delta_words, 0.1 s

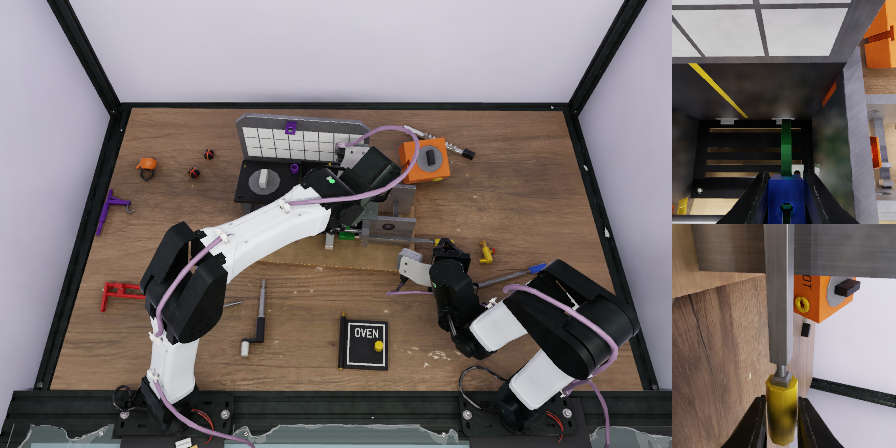R 226 913 495, 8 33 94, 2 -94 33, 14. L 32 817 552, 6 77 64, 100 -1 -8, 17. Camera 979, 1 86 51, 100 -1 0

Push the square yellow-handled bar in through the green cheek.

R left 13 down 1 away 2 tipaway 0 close 14 L right 0 close 17
